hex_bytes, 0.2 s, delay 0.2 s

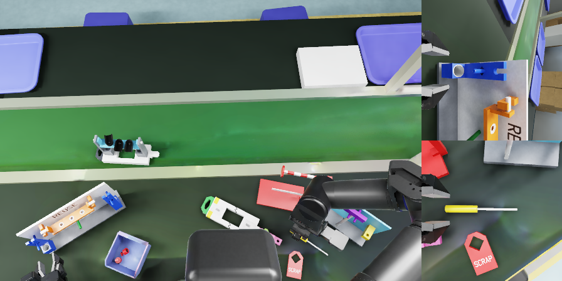R 289 1180 149, 8 99 -6, -57 -1 -82, 36. L -564 1169 48, -47 49 73, 84 0 55, 44. Camera 1252, -2 92 38, 100 2 0

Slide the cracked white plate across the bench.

7FE7F87FA800800800A8F8008008008008008008C0
